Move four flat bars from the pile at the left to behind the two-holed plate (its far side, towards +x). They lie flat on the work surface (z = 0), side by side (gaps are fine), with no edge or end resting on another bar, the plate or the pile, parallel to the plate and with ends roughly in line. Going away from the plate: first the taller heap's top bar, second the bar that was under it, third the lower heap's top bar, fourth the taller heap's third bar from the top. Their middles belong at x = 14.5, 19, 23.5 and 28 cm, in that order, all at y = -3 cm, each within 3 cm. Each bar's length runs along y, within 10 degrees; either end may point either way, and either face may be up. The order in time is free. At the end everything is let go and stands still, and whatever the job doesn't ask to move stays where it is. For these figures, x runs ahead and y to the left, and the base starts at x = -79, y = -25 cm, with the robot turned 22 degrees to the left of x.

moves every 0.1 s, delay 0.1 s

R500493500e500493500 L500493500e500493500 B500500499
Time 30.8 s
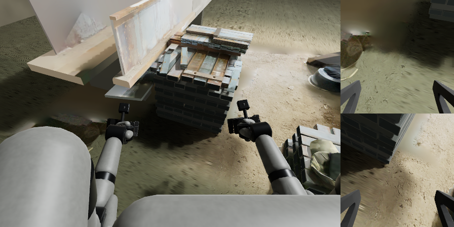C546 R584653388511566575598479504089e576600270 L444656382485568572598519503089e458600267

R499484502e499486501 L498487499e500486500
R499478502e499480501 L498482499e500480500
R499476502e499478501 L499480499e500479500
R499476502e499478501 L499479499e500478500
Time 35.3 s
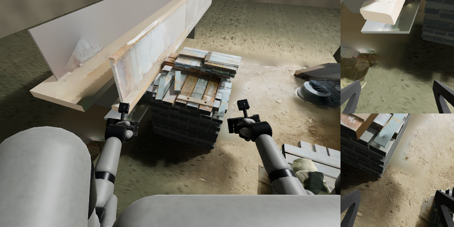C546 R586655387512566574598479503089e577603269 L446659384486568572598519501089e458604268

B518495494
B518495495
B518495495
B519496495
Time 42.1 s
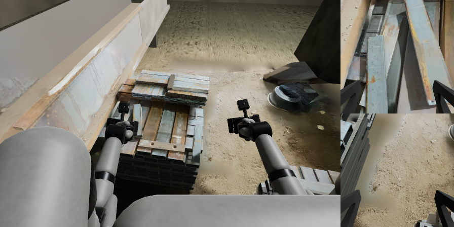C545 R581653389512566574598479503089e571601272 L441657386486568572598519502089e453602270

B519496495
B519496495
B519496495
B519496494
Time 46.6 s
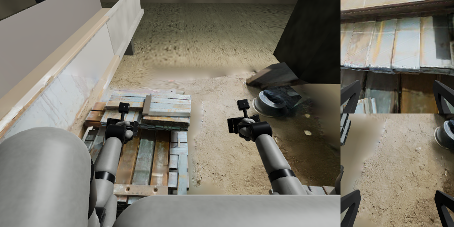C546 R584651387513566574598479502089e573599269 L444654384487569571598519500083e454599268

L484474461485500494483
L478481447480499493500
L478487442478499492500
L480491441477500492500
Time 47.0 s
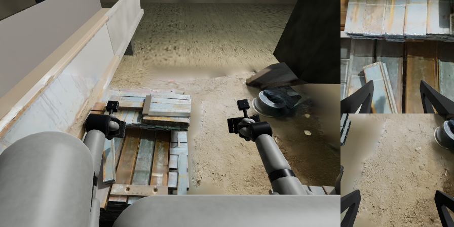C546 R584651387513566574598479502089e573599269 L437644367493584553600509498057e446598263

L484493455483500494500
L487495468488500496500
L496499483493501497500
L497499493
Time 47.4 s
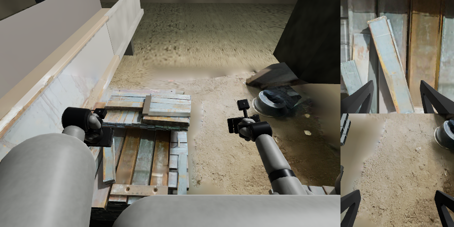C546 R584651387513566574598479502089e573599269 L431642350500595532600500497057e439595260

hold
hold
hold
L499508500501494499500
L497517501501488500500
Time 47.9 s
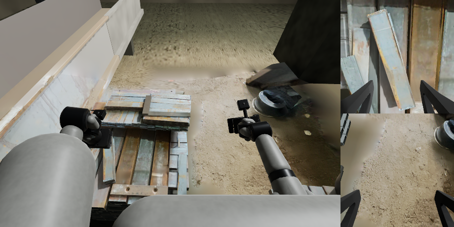C546 R584651387513566574598479502089e573599269 L431642349501595531600500498057e439595259

L497530501501484500500
L496538499501483499500
L497537498501486500500
L500534498501490500500
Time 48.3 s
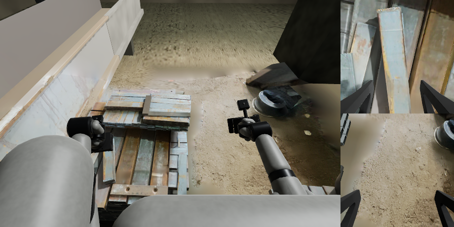C546 R584651387513566574598479502089e573599269 L429653350494594534598499518057e450601260

L499526499501494500500
L497520498500497501500
L498513498
L499510498
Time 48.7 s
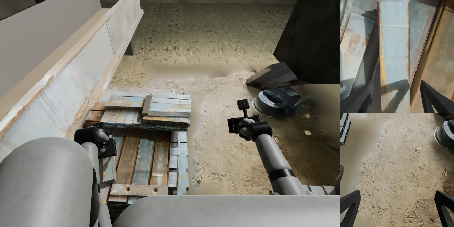C546 R584651387513566574598479502089e573599269 L429663351492593535597499525057e456603261

L499508498
L499507498
L500504499
L501503499
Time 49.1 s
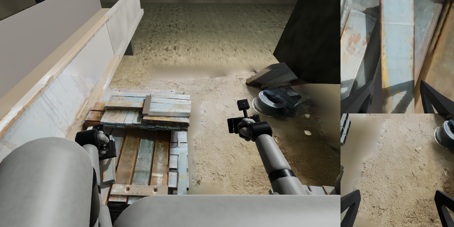C546 R584651387513566574598479502089e573599269 L428665350492593535597499526057e456603261

L501502499
L501502499
L501502499
L501502499
hold
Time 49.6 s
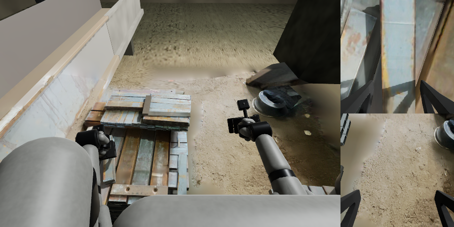C546 R584651387513566574598479502089e573599269 L428665350492593535597499526057e456603261

hold
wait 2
L500501500
L500503500
L500502500500500500467
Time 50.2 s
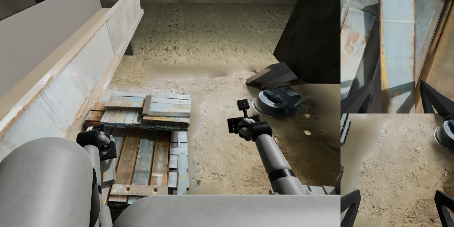C546 R584651387513566574598479502089e573599269 L428666350491593535597500526057e456603261

L501500500500500500467
L501499500500500500481
L500499500500500500484
L500498500500500500484
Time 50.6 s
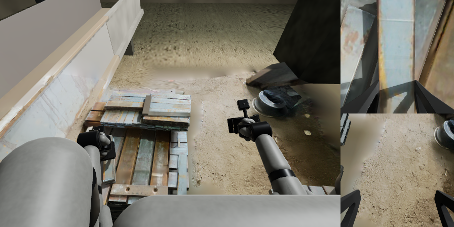C546 R584651387513566574598479502089e573599269 L428667350491593535597500526042e456603260

L500498500500500500484
L500492500
L500487500
L505482498500507500490
L510477499501513500490
L517479498502523500490
L521485494502530500490
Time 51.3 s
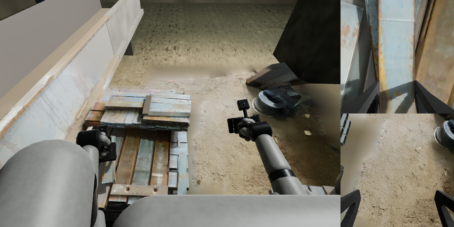C546 R584651387513566574598479502089e573599269 L433663347496594533599500513042e451602257

L524491490502533500490
L521493488501533501490
L522492490501533501490
L523491492502533501490
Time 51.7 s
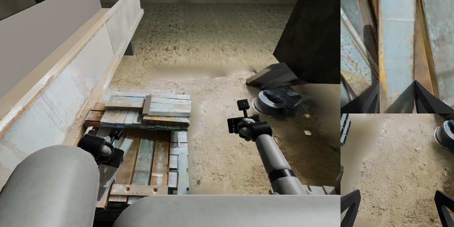C546 R584651387513566574598479502089e573599269 L444662341513594531595498467042e433593250

L522491493502532501490
L521490495502532501490
L522488497502533501490
L523487497503533501490
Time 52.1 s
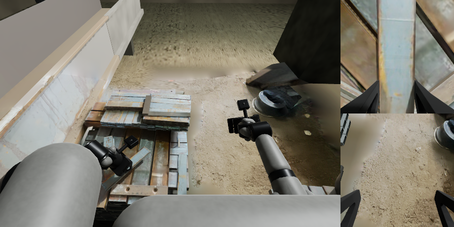C546 R584651387513566574598479502089e573599269 L455663335526594522570497428042e421581251

L523488497503533501490
L523490495502532500490
L523494496502532500490
L522499495501532501490
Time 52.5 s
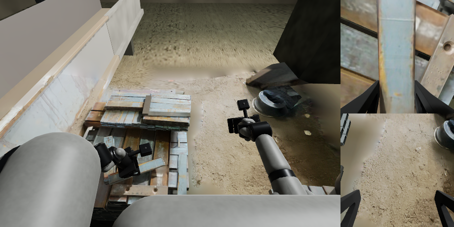C546 R584651387513566574598479502089e573599269 L467662330535593509529498404042e416573256

L518501498501525500490
L515503501502518499490
L508510503502509500490
L504515505
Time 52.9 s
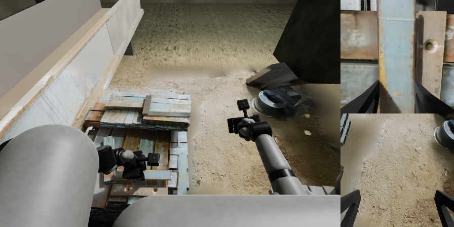C546 R584651387513566574598479502089e573599269 L473667327534594498496499400042e418574260

L503513505
L503510503
L503503503
L504497504
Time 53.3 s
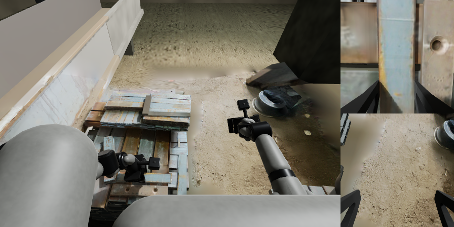C546 R584651387513566574598479502089e573599269 L473673327534594497496498400042e421577260

L503495505
L502495506
L502495505
L502495505
L501495505
L501495505
L501495504
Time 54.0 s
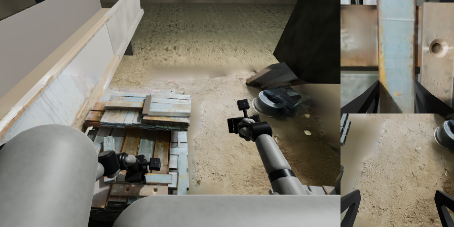C546 R584651387513566574598479502089e573599269 L473673327534594497496499400042e421578260

L501496503
L500497502
L499498501
hold
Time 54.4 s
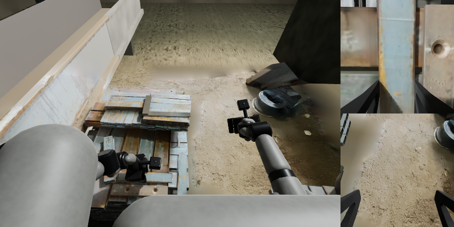C546 R584651387513566574598479502089e573599269 L473672328535594498495499400042e421578260

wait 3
L501502497
L502505494
L502508493
L502510491
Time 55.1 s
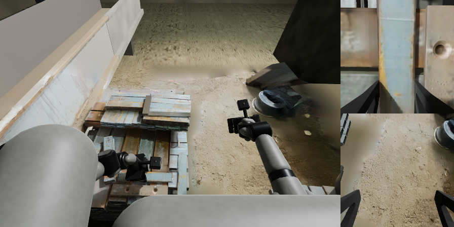C546 R584651387513566574598479502089e573599269 L474672328535594499496500400042e421578260

L502509491
L502507490
L501506492498500500514
L501505492498500500505
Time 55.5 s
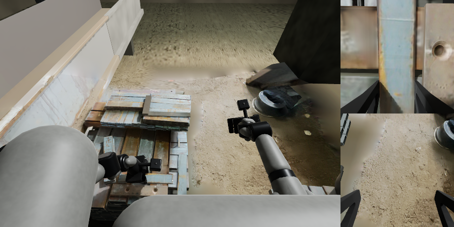C546 R584651387513566574598479502089e573599269 L474674327535594499496501400042e422579260

L501505492
L500505492
L500505492
L500505492
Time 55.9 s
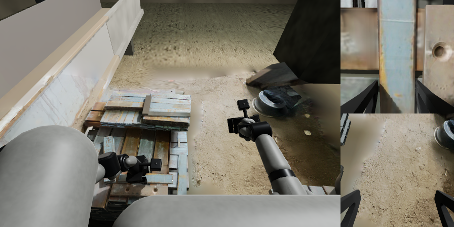C546 R584651387513566574598479502089e573599269 L474674327535594499496501400046e422578260

L500504493
L500496494
L500488496
L493477501500493500512
L485471505499486501512
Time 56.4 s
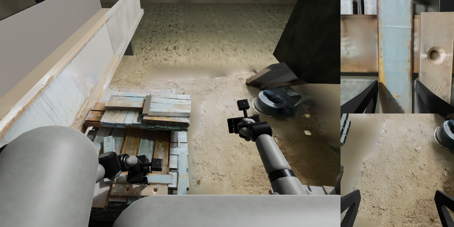C546 R584651387513566574598479502089e573599269 L475671326536593499497500400048e420577259

L473470512500476502507
L466472516500469503500
L465477513499467503500
L468479510498468501500
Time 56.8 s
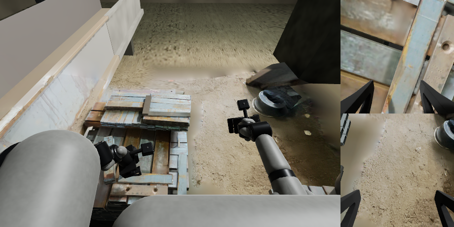C546 R584651387513566574598479502089e573599269 L465659332532594512534501406057e416572257

L469481510498469501500
L469482511499469501500
L471484511499469500500
L474487510499470499500
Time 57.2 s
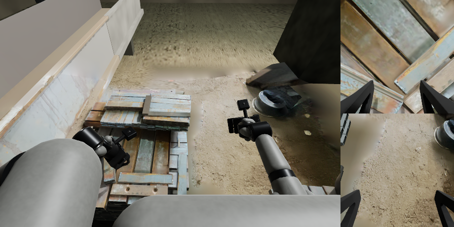C546 R584651387513566574598479502089e573599269 L449649339520595525577501436057e417576253

L474489510499470499500
L473490512499470499500
L473493512500471498500e528527507
L472494512500471498500e530525511
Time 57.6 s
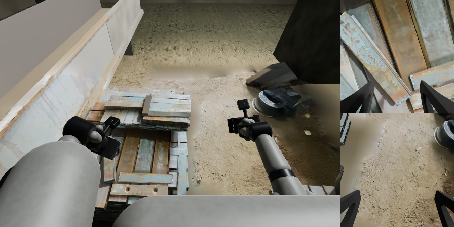C546 R584651387513566574598479502089e573599269 L439645343510595530595501468057e425586253

L477494511500478499500
L486496509500484499500
L493498504500491499500
L496499501500497499500
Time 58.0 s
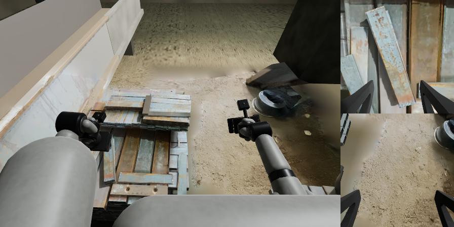C546 R584651387513566574598479502089e573599269 L431644347502595532600499496057e434593256

L496498500
L497499500
L497499500
L497499500
L498498500
L499498500
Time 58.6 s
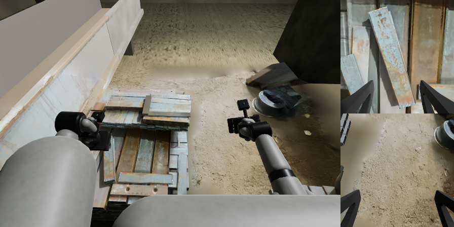C546 R584651387513566574598479502089e573599269 L430644348502595532600499497057e436594257

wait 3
L499509501499494500500
L498518503498488500500
L500530504496484500500
L502535505495483499500
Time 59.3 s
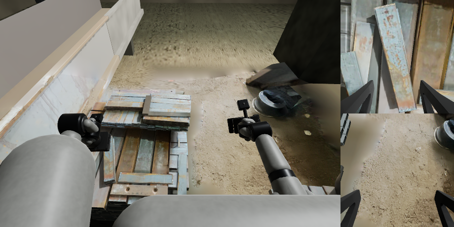C546 R584651387513566574598479502089e573599269 L429649348498595530600500508057e441596260

L502533506494487498500
L502529506494491498500
L501521506496495500500
L502516504498498500500
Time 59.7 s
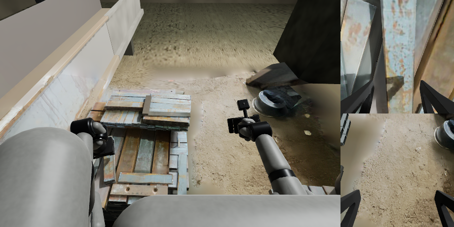C546 R584651387513566574598479502089e573599269 L428663348496598519597499525057e450598268

L501511502
L502508502
L503506502
L503504502e507500503
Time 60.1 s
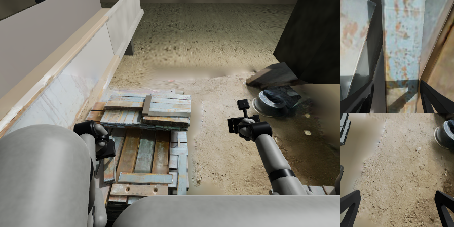C546 R584651387513566574598479502089e573599269 L427667349495598518596500527057e451598270

L503502502e507501503
L505501502
L502499501
hold
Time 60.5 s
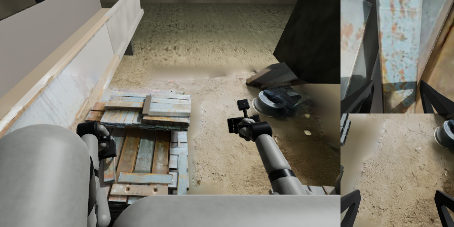C546 R584651387513566574598479502089e573599269 L428669349495598518596500526057e452598271

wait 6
L500500500500500500468
L500500500500500500468
L500499500500500500482
L500499500500500500485
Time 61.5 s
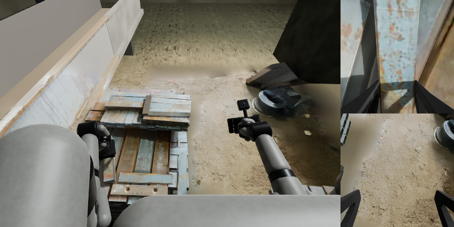C546 R584651387513566574598479502089e573599269 L429669349495598518596500526042e453598271

L500499500500500500484
L500499500500500500484
L500493500
L500487500
L505484500500507500490
L510483503501513500490
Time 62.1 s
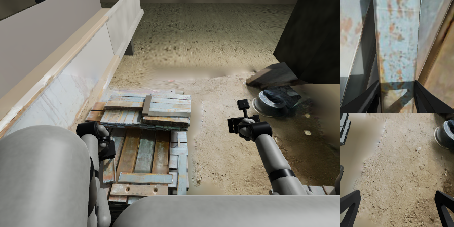C546 R584651387513566574598479502089e573599269 L429668347496599516597500525042e451598269

L518484504502523500490
L522487501502530500490
L523491497501533500490
L518492498501533502490
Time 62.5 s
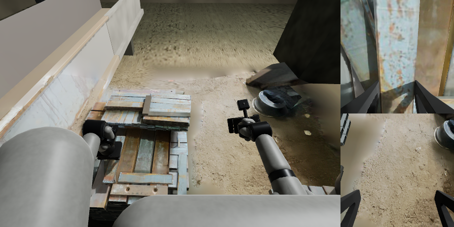C546 R584651387513566574598479502089e573599269 L439665346504599516600498491042e440594265

L518490501502532502490
L518487506503532501490
L517487506503532501490e474460516
L518488505503533502490
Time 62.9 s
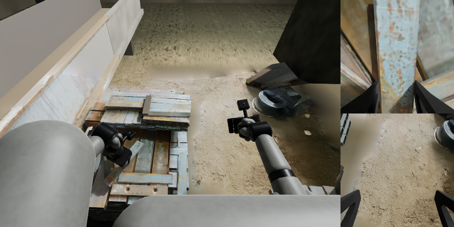C546 R584651387513566574598479502089e573599269 L450666342512599512584496446042e427582266

L518489506503532502490
L519490505502531501490
L520490505502531500490
L520491505503532500490
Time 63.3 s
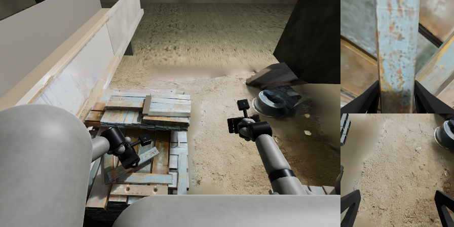C546 R584651387513566574598479502089e573599269 L461665340516598506550497414042e422571272

L521495504502532501490
L522499502502532501490
L520501504502525500490
L516504504501518500490
